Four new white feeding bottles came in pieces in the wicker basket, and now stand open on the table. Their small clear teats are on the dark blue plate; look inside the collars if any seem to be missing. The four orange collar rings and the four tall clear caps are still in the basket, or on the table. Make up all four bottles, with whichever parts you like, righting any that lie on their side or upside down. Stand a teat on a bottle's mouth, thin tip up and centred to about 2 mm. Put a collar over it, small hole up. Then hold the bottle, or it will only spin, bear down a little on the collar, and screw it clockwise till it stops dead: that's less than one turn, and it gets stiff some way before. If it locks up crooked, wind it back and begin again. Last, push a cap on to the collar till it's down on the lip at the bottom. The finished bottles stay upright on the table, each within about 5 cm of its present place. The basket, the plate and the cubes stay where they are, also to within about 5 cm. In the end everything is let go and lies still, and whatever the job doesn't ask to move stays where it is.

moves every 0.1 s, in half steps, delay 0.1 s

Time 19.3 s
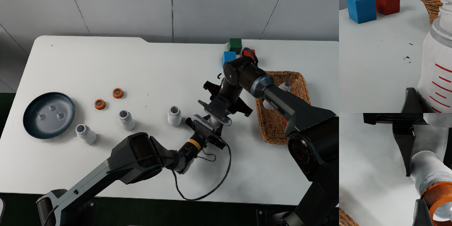C565 R540687337500600501423499564038 L540709338562523575577500436051

R498522502
R498524500
R498518500
R500514498
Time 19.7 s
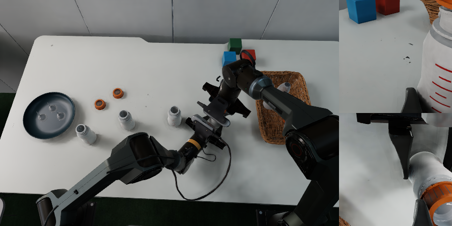C565 R539689337499600502423498564038 L540709338562523575577500436051

R500510498
R502510496
R502510496
R502510496
R502510496
R502508496
R502510496498546502490
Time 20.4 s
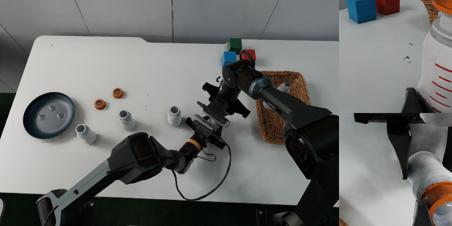C565 R539690338499600502424498565038 L540709338562523575577500436051

R502508496496592504490
R502508496496628504490
R500506496496640506490
R500502498496642506490
